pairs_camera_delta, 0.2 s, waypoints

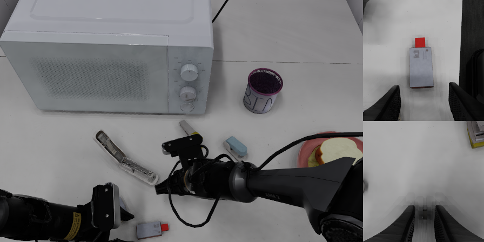R 14 137 740, -14 19 97, 96 -23 18, 20. L -109 226 650, 62 35 70, 16 82 -55, 49. Camera 708, 2 -56 -83

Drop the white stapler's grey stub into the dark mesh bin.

R: position x=+1 y=+3 z=+3 rotation rx=-0.3 ry=-0.6 rz=+0.3 grip=-1 | L: position x=+0 y=+0 z=+0 rotation rx=+0.1 ry=+0.0 rz=+0.0 grip=+1
